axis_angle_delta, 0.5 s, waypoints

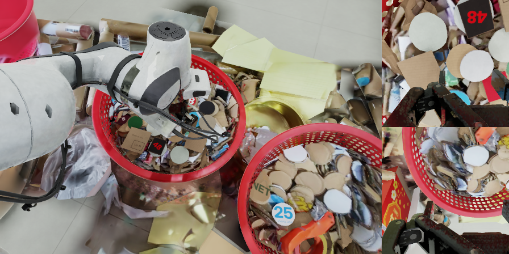R 351 -363 407, 51 1 -86, 1 100 2, 88. L 499 175 210, -1 1 -100, 34 94 0, 62. Camera 157 5 876, 46 17 -87, 33 -94 0

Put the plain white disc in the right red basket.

left position: 0.9 1.9 -3.1; rotation: -0.61 -0.68 -0.41 0.4; gripper: 6.3
